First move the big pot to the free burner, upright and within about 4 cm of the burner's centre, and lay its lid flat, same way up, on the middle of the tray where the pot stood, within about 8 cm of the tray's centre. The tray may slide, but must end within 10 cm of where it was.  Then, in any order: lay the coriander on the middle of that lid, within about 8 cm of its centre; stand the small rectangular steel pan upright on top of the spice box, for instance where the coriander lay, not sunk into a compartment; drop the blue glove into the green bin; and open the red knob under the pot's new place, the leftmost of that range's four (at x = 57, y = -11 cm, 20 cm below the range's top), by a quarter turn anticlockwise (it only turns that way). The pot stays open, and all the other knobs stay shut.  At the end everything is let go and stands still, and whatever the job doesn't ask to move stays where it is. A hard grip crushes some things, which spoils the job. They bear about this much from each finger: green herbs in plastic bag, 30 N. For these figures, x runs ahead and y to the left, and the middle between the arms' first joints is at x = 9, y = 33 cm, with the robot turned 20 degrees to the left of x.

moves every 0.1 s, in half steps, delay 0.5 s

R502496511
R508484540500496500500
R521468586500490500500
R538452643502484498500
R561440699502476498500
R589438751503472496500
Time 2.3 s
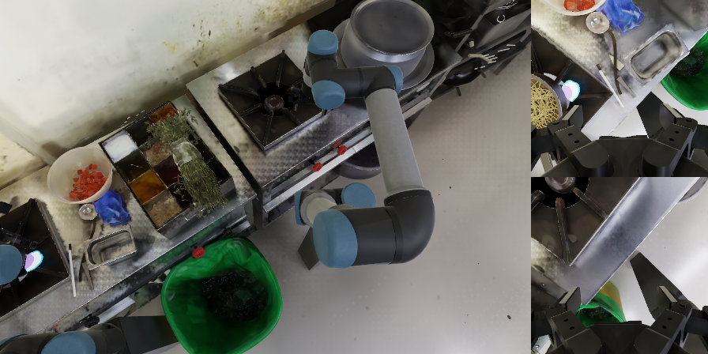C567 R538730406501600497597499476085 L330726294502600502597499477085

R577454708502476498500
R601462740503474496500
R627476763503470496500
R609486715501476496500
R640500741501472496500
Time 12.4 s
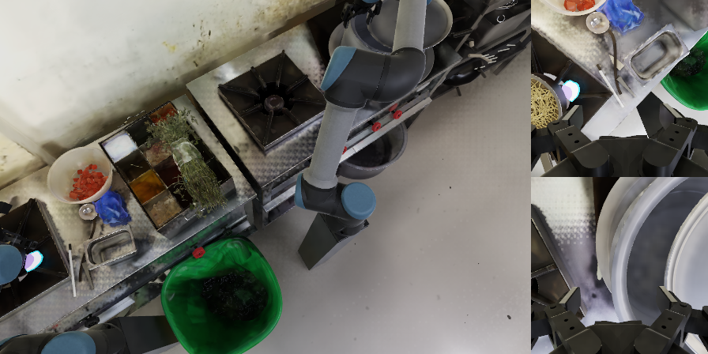C567 R590736512500600500597500523085 L330726294502600502597499477085

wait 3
R500510502500500500470
R497520504500500500470
R495528505500500500470
R493538505
R491542504498500500480
R489546504498500500495
R491546502
R492548500
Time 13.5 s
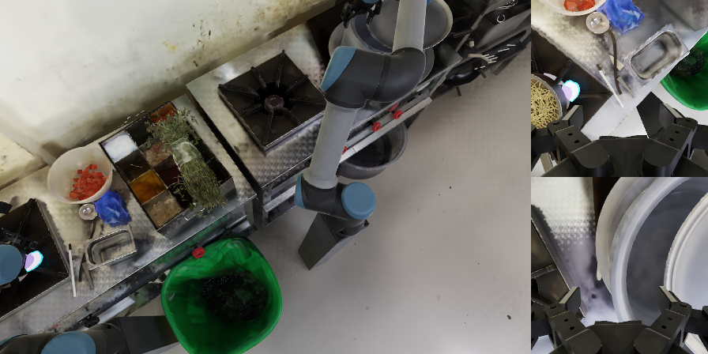C567 R590737512500600500597500523075 L330726294502600502597499477085

R494548499
R494548499
R494548499
R494550499
R494550499
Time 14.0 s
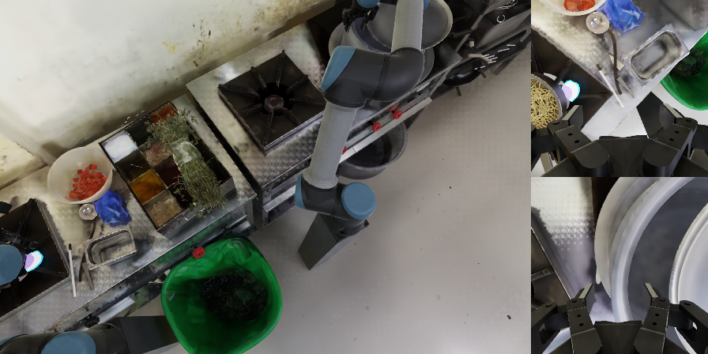C567 R590742513500600500597499523055 L330726294502600502597499477085

R496550497
R496550497
R496550497
R496538497498500500486
R496528497498500500486
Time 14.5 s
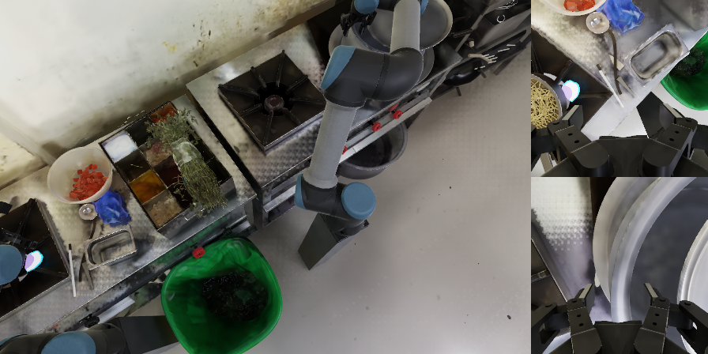C567 R589748513501600500597499523055 L330726294502600502597499477085

R496520497498500500477
R495516497498500502477
R494512499498500502478
R494510499498500502483
R496506499500500502481
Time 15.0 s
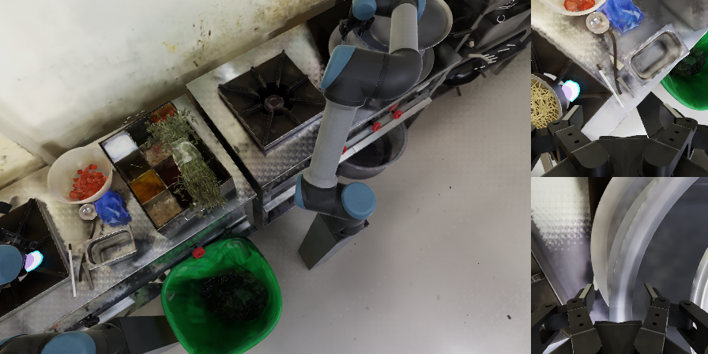C567 R589753513501600500597499523055 L330726294502600502597499477085

R496504499500500500485
R498500500500500500481
R498498500500500500484
R500498500500500500480
R502498500500500500483
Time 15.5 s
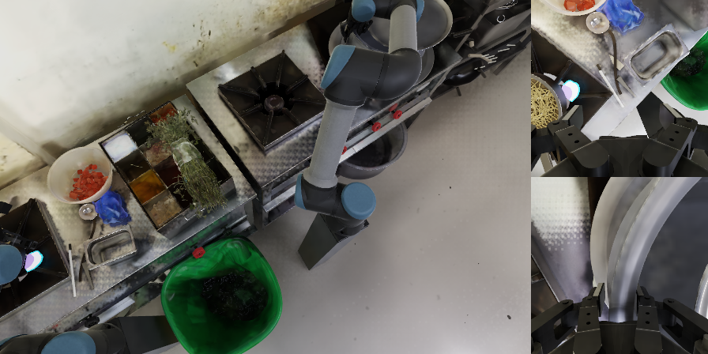C567 R589755513501600500597500523030 L330726294502600502597499477085

R504498499500500500487
R504496501500500498488
R504486501500500498488
R504478501500500498488
R504470501
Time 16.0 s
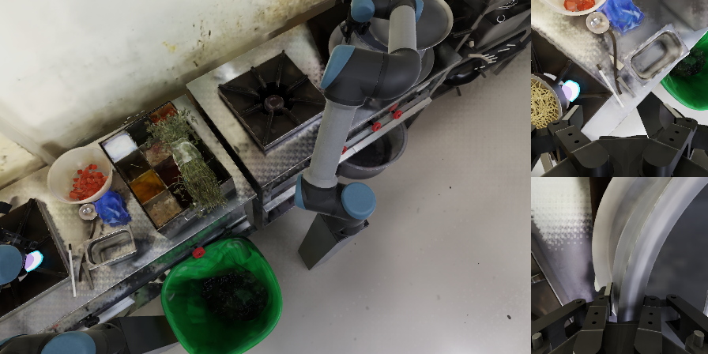C567 R588756513500600499597500523012 L330726294502600502597499477085

R504462501
R504454503
R503448505
R503444505
R505440505
R505436507
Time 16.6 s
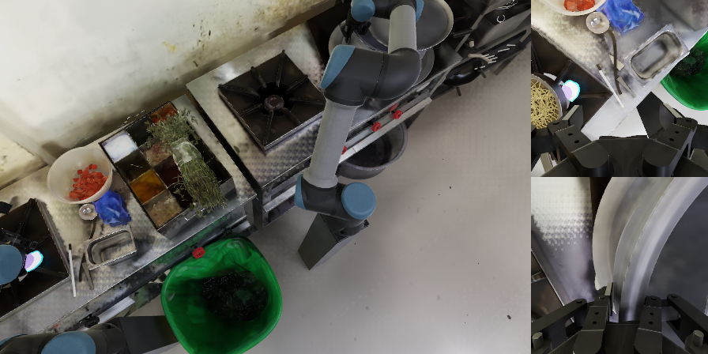C567 R588755512500600498597500523011 L330726294502600502597499477085

R505436507506500499490
R505434507506500499490
R505434507506500499490
R505434507507500497490
R505434505507500497490
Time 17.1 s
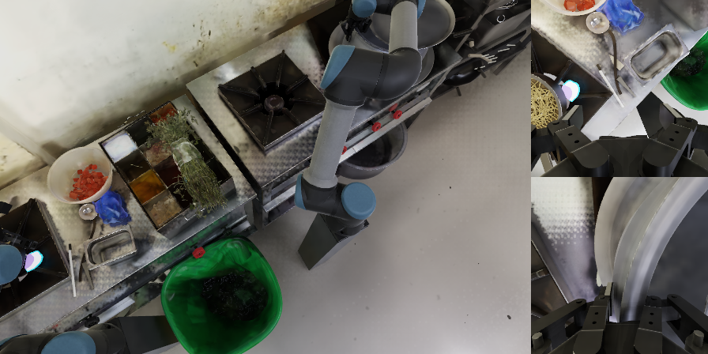C567 R588752512500600497597501523012 L330726294502600502597499477085

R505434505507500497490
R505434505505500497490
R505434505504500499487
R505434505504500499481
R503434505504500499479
